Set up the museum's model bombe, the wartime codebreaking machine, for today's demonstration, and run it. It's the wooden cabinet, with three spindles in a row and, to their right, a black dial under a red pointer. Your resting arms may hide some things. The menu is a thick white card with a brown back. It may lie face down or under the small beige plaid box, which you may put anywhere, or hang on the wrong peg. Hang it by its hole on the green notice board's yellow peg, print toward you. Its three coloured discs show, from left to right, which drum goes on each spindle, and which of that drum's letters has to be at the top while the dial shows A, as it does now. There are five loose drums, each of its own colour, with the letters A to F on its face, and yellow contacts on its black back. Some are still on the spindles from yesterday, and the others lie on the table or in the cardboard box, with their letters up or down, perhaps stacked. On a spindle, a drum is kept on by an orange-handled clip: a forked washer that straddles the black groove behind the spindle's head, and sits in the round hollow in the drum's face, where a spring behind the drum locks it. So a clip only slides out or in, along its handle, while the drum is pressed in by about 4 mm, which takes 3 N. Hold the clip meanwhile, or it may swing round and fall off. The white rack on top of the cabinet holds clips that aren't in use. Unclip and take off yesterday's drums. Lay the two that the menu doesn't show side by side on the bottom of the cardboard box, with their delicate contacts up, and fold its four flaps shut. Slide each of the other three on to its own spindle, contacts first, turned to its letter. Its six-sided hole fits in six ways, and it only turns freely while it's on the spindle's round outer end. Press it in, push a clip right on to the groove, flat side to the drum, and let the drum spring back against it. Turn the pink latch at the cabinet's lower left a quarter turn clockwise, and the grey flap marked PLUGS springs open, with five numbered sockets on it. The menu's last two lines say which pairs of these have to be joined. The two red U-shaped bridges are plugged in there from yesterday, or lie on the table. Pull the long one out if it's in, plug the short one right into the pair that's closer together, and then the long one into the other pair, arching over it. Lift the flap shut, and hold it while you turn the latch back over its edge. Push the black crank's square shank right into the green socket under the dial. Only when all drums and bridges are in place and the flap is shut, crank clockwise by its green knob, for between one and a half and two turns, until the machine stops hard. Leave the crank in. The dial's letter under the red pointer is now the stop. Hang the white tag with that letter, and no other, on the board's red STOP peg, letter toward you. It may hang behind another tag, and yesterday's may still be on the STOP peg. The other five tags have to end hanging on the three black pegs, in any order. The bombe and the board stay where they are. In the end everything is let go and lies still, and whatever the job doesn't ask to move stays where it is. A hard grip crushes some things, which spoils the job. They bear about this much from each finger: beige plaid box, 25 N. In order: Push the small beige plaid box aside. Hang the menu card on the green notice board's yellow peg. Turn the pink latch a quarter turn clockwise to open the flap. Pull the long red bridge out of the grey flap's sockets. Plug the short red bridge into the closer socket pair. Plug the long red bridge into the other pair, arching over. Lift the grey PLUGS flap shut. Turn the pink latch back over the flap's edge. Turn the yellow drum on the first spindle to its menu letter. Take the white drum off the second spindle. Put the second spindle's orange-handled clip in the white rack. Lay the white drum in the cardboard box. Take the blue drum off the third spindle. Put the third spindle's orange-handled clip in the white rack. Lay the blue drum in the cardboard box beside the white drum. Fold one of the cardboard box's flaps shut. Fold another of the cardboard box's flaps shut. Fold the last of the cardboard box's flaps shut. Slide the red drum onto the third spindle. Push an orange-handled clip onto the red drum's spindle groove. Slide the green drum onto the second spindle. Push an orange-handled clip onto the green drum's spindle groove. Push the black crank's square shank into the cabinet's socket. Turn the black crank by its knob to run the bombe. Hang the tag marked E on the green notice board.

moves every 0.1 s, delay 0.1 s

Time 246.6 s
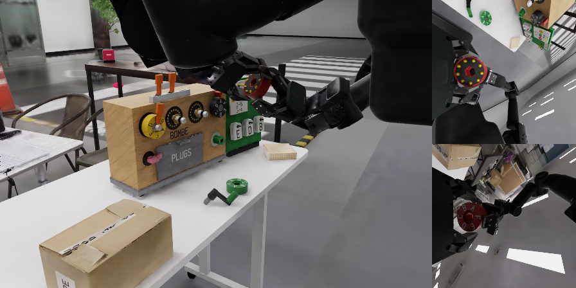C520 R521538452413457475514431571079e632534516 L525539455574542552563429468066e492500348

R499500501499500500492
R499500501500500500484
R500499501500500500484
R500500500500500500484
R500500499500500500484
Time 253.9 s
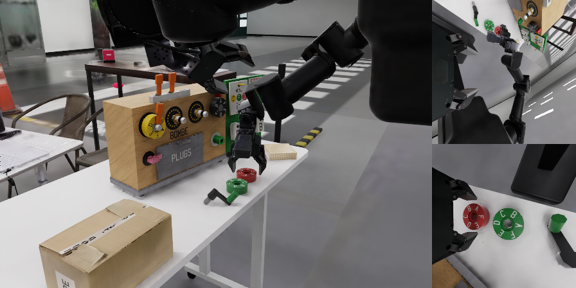C520 R526620516504598520402499521077e593523521 L513533447574542552563429468080e493494343

R498477502
R499492502
hold
hold
hold
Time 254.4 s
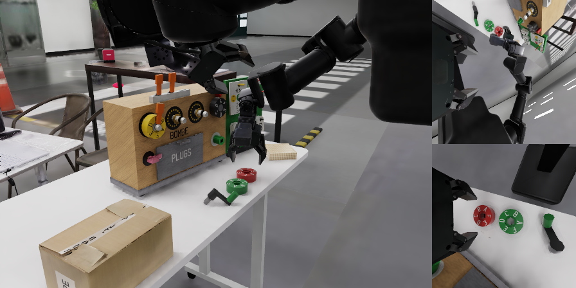C520 R525613516503598520402499521077e594520525 L513533447574542552563429468080e493494343

R501500501498493499500
R500499500497486499500
R500498503497484499500
R499499501496483499500
R499499502496483499500
R500498504496484499500
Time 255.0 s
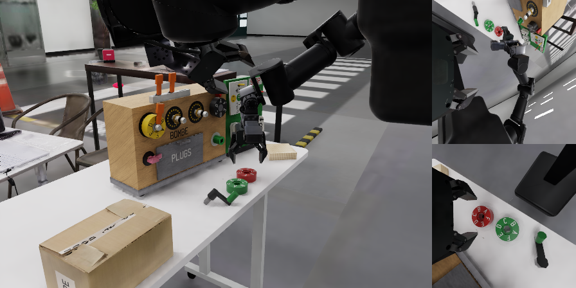C520 R525613515501599514400502494077e596516529 L513533447574542552563429468080e493494343

R500498504496484499500
R499498503497484499500
R499498502497484499500
R499498503496483499500
R499498504496483499500
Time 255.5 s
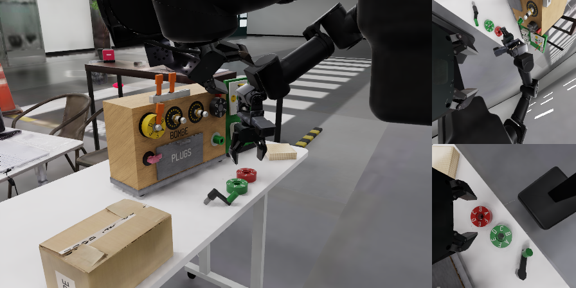C520 R525612515500600506407502463077e595511532 L513533447574542552563429468080e493494343

R499498504497484499500
R498497502497484500500
R498497501496483500500
R498503502498490499500
R498508502
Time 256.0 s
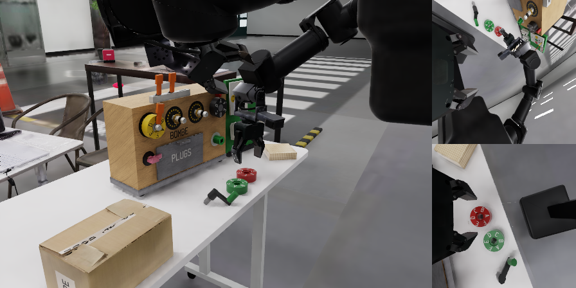C520 R525611516500600499422500438077e591507533 L513533447574542552563429468080e493494343

R500510499e499508495
R501510499
R500509498
R499507498
R500507498
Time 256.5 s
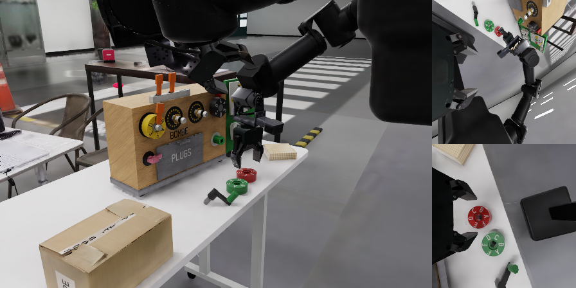C520 R525616516501600500423501437077e589510530 L513533447574542552563429468080e493494343

R500507499
R500505499
R500502499
hold
hold
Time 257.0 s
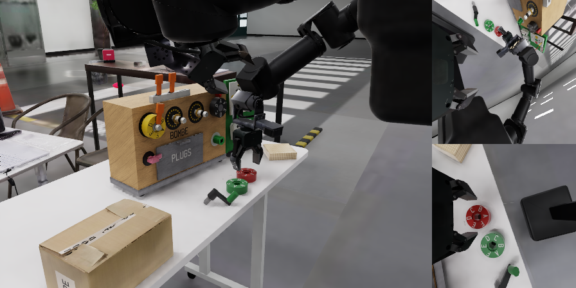C520 R525618516501600500422500437077e588511529 L513533447574542552563429468080e493494343

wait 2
R500509499
R499518499
R501517499
R501512499
R501510500
R501510500
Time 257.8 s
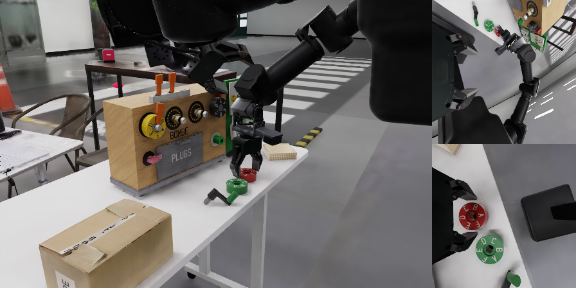C520 R525624516501600500423500437077e586513526 L513533447574542552563429468080e493494343

R501506500
hold
R500500500500500500492
R500500500500500500492
R500500500500500500484
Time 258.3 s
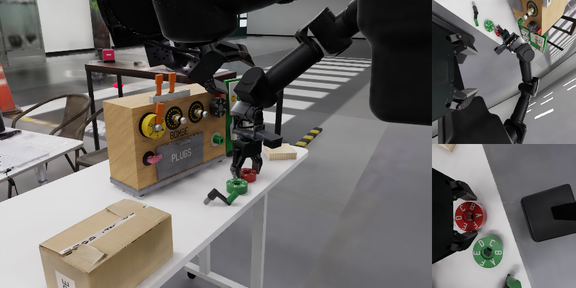C520 R525626516501600500423500437074e585514524 L513533447574542552563429468080e493494343

R500500500500500500484
R500500500500500500485
R500500500500500500487
R500500500500500500492
R500500500500500500492
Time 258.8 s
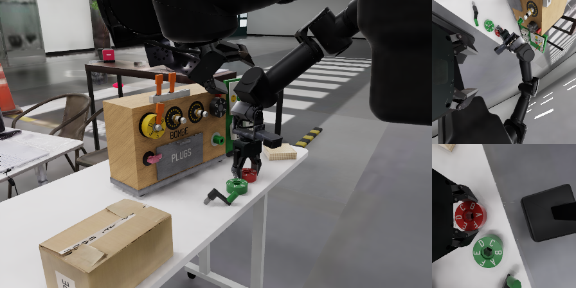C520 R525626516501600500423500437066e585514525 L513533447574542552563429468080e493494343

R500493500500500500492
R500486500
R498475501
R496468502
R496478502
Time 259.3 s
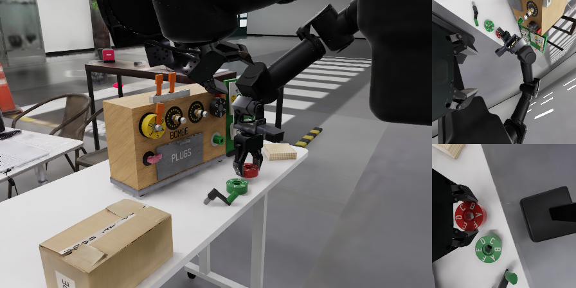C520 R526620515502600500423501436066e588512528 L513533447574542552563429468080e493494343

R496491502
R498498500
R498498500
R498498500
R498498500
R498498500
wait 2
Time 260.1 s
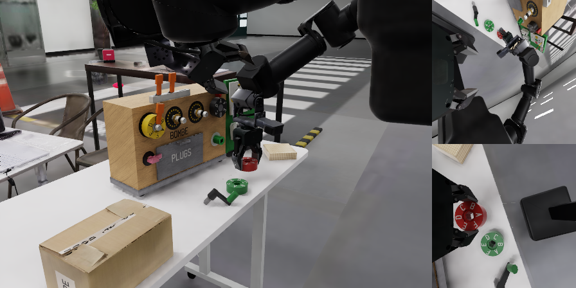C520 R525616516501600500423500437066e590510530 L513533447574542552563429468080e493494343

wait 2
R497496501505499506490 L493501511500493504492
R495493501510499512490 L486502522500487509492
R496491497511499513490 L485501525500485510484
R497492496511499512490 L486501525500485510484
R498493496511498512490 L486501525500486510484
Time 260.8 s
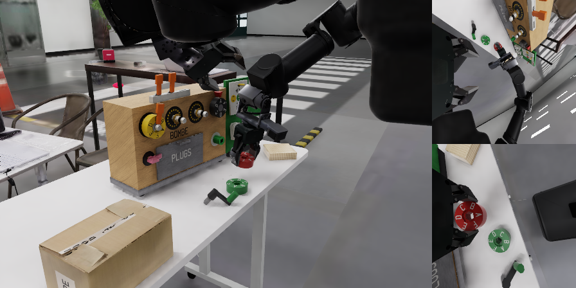C520 R521612517484598515423497436066e596510533 L507534455557551565576437483067e493494343

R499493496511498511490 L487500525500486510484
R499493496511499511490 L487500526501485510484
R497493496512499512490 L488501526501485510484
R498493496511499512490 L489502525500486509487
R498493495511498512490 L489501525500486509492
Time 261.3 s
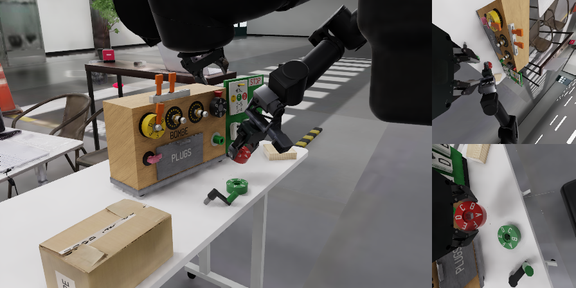C520 R517606517461585535425494434066e601513533 L497535468524560577589455508041e492497346

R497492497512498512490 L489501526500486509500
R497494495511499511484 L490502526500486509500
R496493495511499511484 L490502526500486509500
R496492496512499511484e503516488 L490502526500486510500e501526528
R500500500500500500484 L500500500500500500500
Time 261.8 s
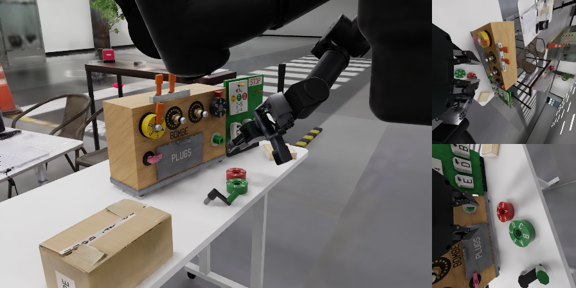C520 R513599517442563552428491431044e603518530 L487536481489562578590473535036e491504355

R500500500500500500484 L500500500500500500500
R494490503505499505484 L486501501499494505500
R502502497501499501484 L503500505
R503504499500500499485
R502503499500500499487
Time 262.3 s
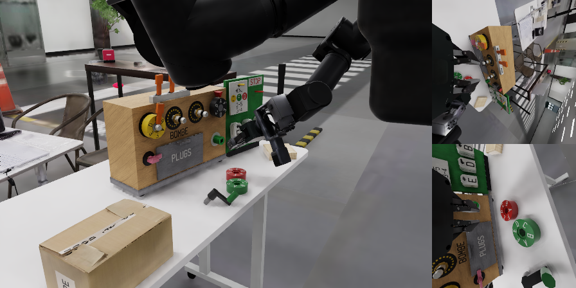C520 R513598517441560553429491430017e603519529 L486536482485562577590475537036e491507357

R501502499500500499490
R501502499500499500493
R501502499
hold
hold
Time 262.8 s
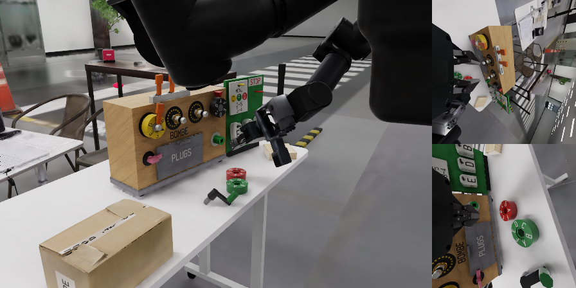C520 R513598517441561553429491430000e603519529 L486536482485562577590475537036e491507357

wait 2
R502509500494503495540
R504518500489505490540
R500512501487505490540
R498507500487505490540
R498504501487506491536
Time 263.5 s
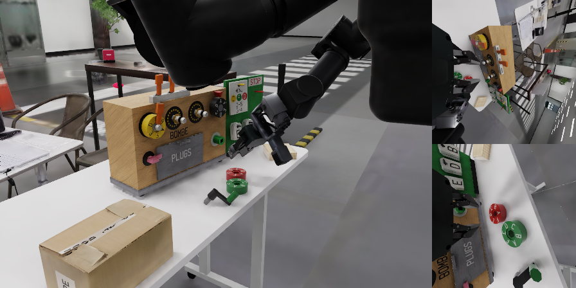C520 R516605516454577545423491436047e602518530 L486536482485562577590475537036e491507357

R498504501487506491523
R498503502487505490509
R496502502487505490500
R495501502487506491500
R496502501487506490500
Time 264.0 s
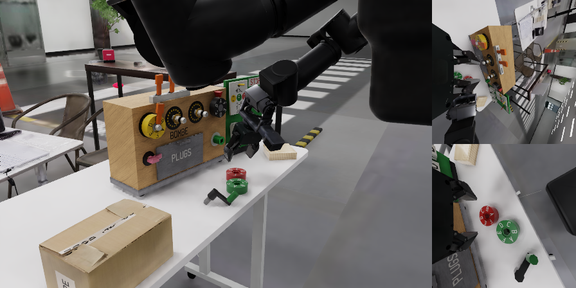C520 R517609516476593527416493447076e599515531 L486536482485562577590475537036e491507357

R497502501487505490500
R496501501487505490500
R497502502488506490500
R497503502489506491500
R497507501493503495500
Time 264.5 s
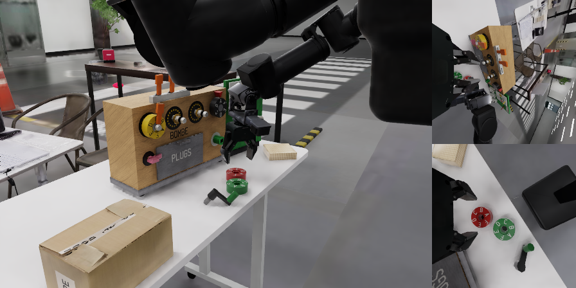C520 R518612516497600505410499457076e592514529 L486536482485562577590475537036e491507357

R496508501
R498508498
R500508498499500499500
R500508499
R499508498
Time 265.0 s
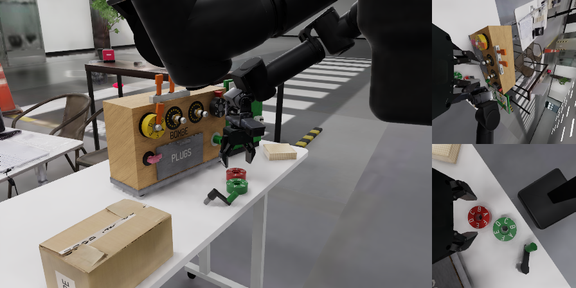C520 R517616517500600501409500459076e588515526 L486536482485562577590475537036e491507357

R500508497
R501506498499500499500
R500503498
R499500498
R499500497
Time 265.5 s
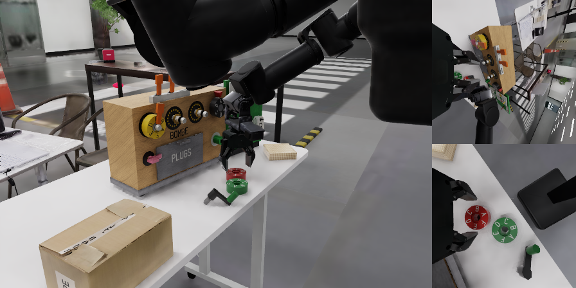C520 R517619517501600500409501459076e586516524 L486536482485562577590475537036e491507357

R500500498
R500500498
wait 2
R498507498
R497514497499500501500
R500514499
R502511501
R501509501
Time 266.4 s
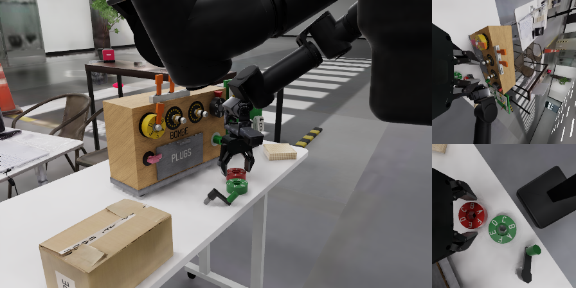C520 R516623515500600499409499459076e584518521 L486536482485562577590475537036e491507357

R500509501
R500505501
R501502501
R500500501501500500492
R500500501501500500492
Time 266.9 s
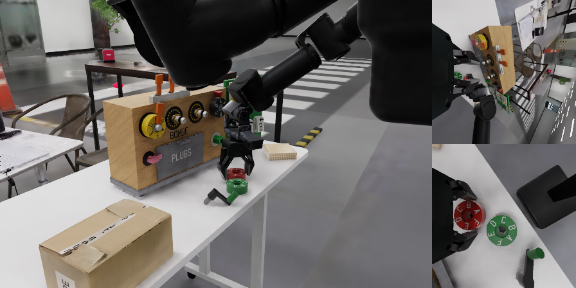C520 R516626515500600499409499459075e582519519 L486536482485562577590475537036e491507357

R501500502500500500484
R501500502500500500484
R501500502500500500486
R500500502500500500487
R500500502500500500492
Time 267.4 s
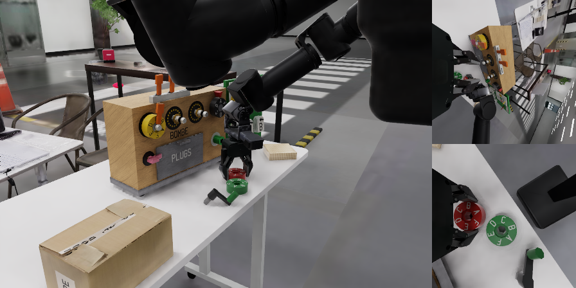C520 R516626515500600499409499459066e583519519 L486536482485562577590475537036e491507357

R500500501500500500492
R500493500500500500492
R500487500
R498476500
R496468499
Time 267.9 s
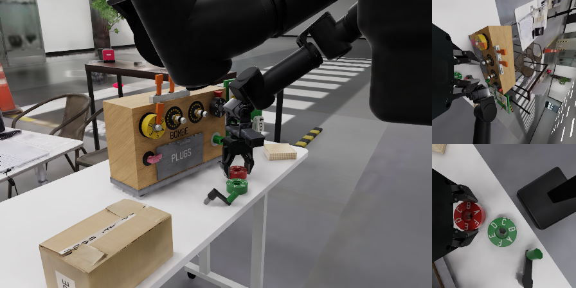C520 R517623516501600499409501459066e584518521 L486536482485562577590475537036e491507357

R495478499
R496491499
R499497499
R499498500
R498498499
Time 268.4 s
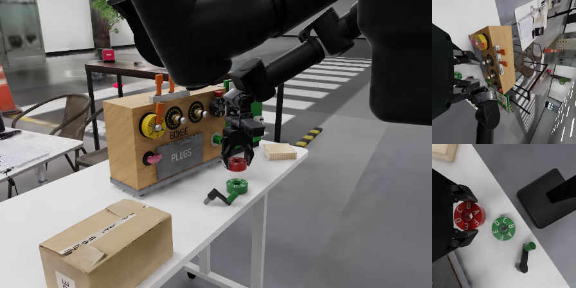C520 R517616516500600499409500459066e587515525 L486536482485562577590475537036e491507357

R498498499
R498498499
R498499499
hold
hold
hold
